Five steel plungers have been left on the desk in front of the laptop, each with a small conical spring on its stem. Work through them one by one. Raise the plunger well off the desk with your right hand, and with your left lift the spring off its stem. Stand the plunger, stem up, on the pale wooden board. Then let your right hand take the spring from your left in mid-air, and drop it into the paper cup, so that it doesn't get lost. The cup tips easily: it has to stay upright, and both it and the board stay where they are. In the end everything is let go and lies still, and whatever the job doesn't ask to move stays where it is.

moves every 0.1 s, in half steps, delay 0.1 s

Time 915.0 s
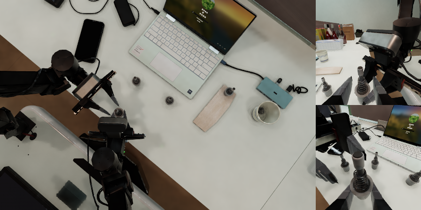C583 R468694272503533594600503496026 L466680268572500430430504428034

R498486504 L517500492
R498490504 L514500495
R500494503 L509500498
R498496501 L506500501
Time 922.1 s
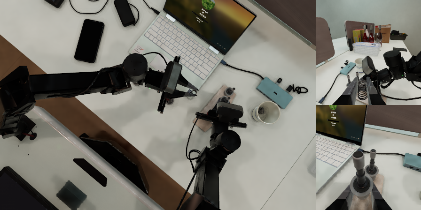C583 R557711283521532593597503477026 L527671280595500468468503405014

R492500503 L502490499
R492500503 L500492500502500499490
R494500502 L500490500
R492500503 L502490499500500497504
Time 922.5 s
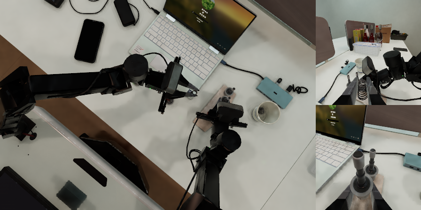C583 R557712283521532593597503477026 L527671280595501468468503405014

R494500502 L500492497
L500494500500500497490
L500494500
L500496500502500499504
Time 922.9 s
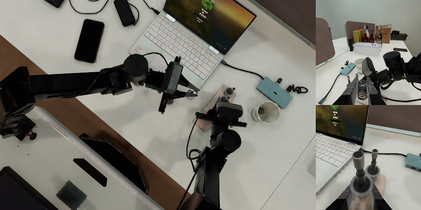C583 R557712284519532593598504479026 L527671280595500468468503405014

hold
L500498500500500500490
R502510503
R505520506 L500498500500500500504
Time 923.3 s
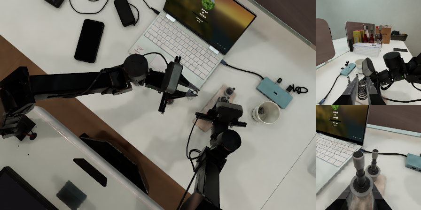C583 R557712284519532593598504479026 L527671280595500468468504405014

R506526505
R506522505 L500500500500500500490
R504514505
R502508503 L500500500500500500504
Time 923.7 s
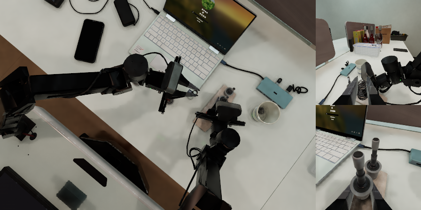C583 R557717285518533593598504479026 L527670280595500468468504405014

L512500496
L522502493500500500490
R503498500502502499517 L531510488
R502498499502502499517 L534522489498500504504
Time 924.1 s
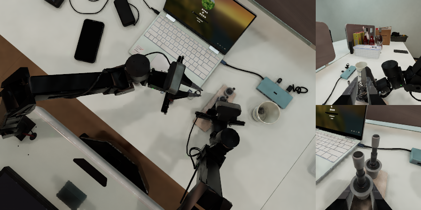C583 R557718285519532593598504479026 L530668279595498468468505405014

R498482484502502499515 L533522490
R492472466 L534518492500500503490
R488452459498496501500 L534518492
R486446458501492502500 L533520490498500504504
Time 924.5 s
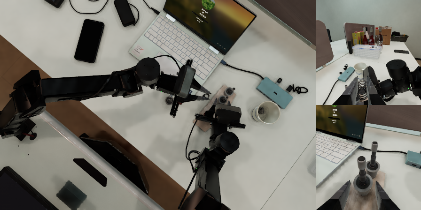C583 R557713282519530594598503479041 L536670277595498468468505405014

R480454465507480502500 L533522490
R478460471511470504500 L533522490500498503490
R477460477515464503500 L533524490
R475454481517464502500 L533524490500500503504
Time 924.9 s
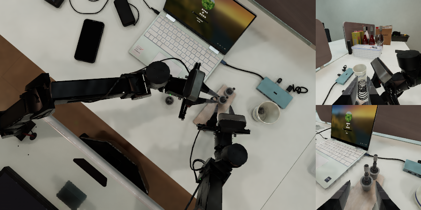C583 R554703276507523597600505492041 L542671275595499468468504405014

R473450488517462502500 L531524491
R473446491517462502500 L531524491500500503490
R475450497516466501500 L521520494
R477460500512472503500 L509518498500500503504
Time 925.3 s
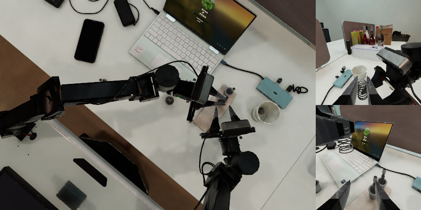C583 R550693275484512598599504516041 L548673273595499468468504405014

R481470502511476504500 L503512500
R490490500504486505500 L501510502498500501490
R492496503502490506500 L501512502
R494494505502490506500 L501512502500500503504
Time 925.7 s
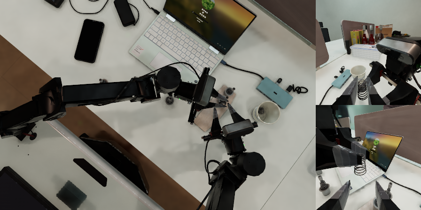C583 R547686276471504596596501529041 L548674272594499467467504406014

R492494506502488506500 L500508500
R492494506502488506500 L500504500500500500490
R493494508502490506500
R493494508501490504500 L500502500500500500504
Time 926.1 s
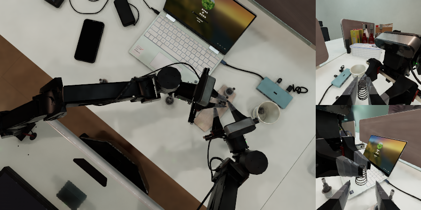C583 R546683277464501593593501536041 L549675272594500467467504406014

R495498506501492504500
R497504502499496506500 L500502500500500500490
R498508501496500505500
R500506500496500505500 L500502500500500500504
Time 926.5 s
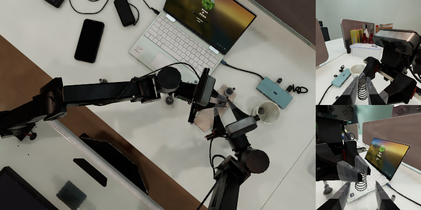C583 R546682278461498592592500539041 L549675272594500467467504406014

R500508500496500505500
R500506500 L500500500500500500490
R500506500
R500504500 L500500500500500500504
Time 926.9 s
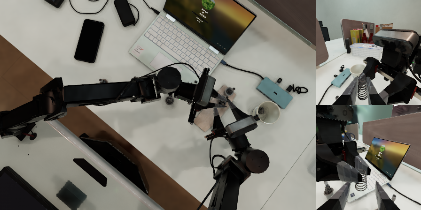C583 R546682278460498592592501540041 L549675272594500467467504406014

R500504500
L500500500500500500490
hold
L500500500500500500504
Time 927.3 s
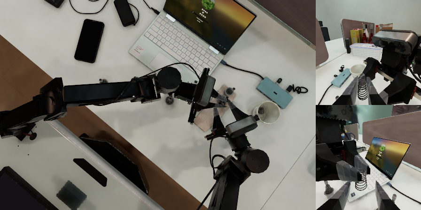C583 R546683278460499592592502540041 L549675272594500467467504406014

hold
R497500500500500500488 L500500500500500500490
R496496498500500500488
R497496500500502500473 L500500500500500500504
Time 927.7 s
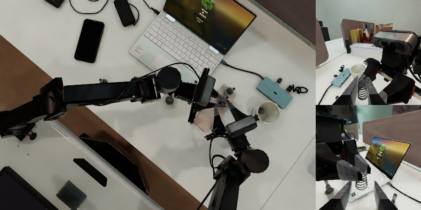C583 R545683278460499592592503540034 L549675272594500467467504406014

R499494498500502500479
R500492500500502497488 L500500500500500500490
R500490500500500497493
R500492500503500498493 L501500502500498500504
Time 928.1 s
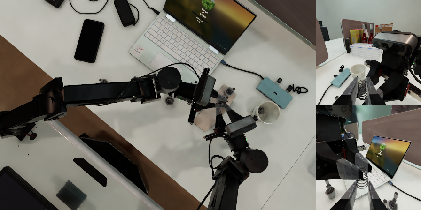C583 R545684278461500592592504539018 L549675272594500467467503406014

R500492500503500498493
R500492500 L501500502500498500521
R498494501 L500504503500498503521
R514510492 L476500508500500503514
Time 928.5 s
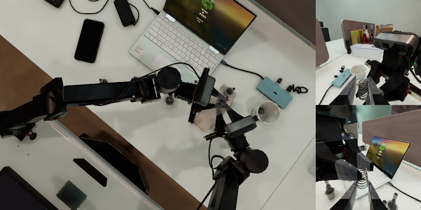C583 R545683278461499592592503539018 L549675273595499468468504405026

R528526484 L454492512
R549534482493502498490 L436472519
R566530487488504497490 L429460522503502490500
R572526492484504495490 L425468517503502490500
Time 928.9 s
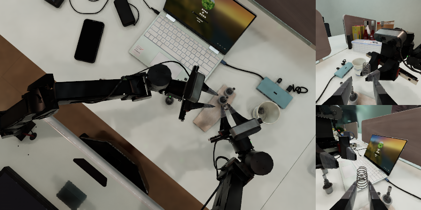C583 R551685276461501592592502538018 L540677276595503469469502405034

R574532491480504497490 L425480517502502493500
R570534492480504497490 L427482516501502494500
R568534491482504496490 L427482516501502494500
R568534491482504496490 L424484516502502493500
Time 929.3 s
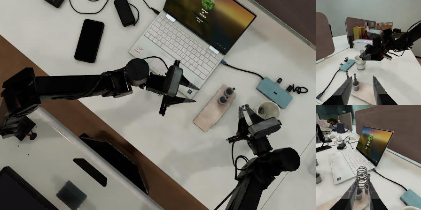C583 R566688275465511593594502535018 L526676279595502470470502405034

R568532491480504497490 L425488514501502494500
R564532489480504497490 L427490516502502496500
R558530491482504496490 L425490514
R553530490483504498490 L425490514502504496500
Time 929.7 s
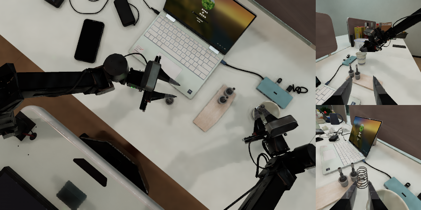C583 R579692274469522592595502532018 L511677283595502470470502405034

R541524491487502500490 L427492513502504493500
R531520491493500500490 L425494514502502496500
R524518492 L427494513
R514514495 L428492515
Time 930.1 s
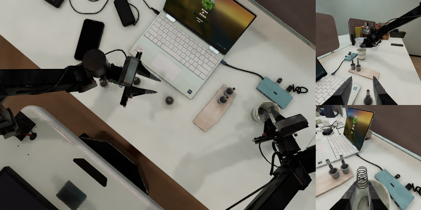C583 R587694273471528591595501530018 L497677287595502470470502405034

R504510495 L427496513502504496500
R498506497500500503530 L425498514502504496500
R499504498500500503530 L424498513
R499502498500500503522 L425498514
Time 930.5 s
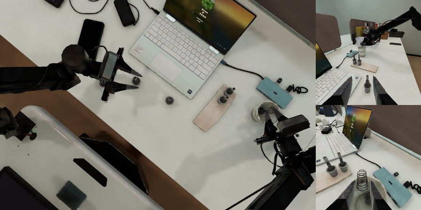C583 R589696273471529591595501530025 L485678290596501470470502405034

R481500502 L426498512
R464502502 L424498513
R458496504 L426498512
R443490511 L426500512
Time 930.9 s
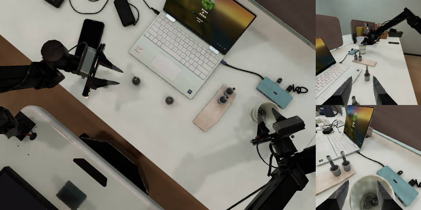C583 R585697272471529591595504530046 L469679294596500471471503404034

R433494511 L426502512
R429496512 L426502512
R430494513 L426502512502502499500
R429494512 L424504510
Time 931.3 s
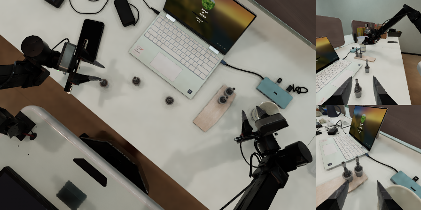C583 R571697274470529591595503530047 L455679298596500471471503404034

R430494511499500498500 L426504512
R430496511 L433504508
R430498511 L444502505
R430498511 L450502503
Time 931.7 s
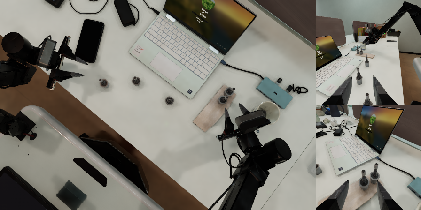C583 R557697276469530590595503531047 L442680301596500471471504404034

R430496511 L470500500
R429496512 L488500497
R430496511 L496500495
R430496511 L498502497
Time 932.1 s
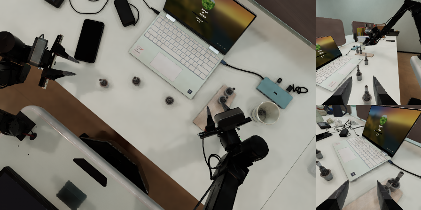C583 R542697277469530590595503531047 L437680301595499470470505405034

R430496511 L498502497
R430496511 L498502497
R430496511
R430496511
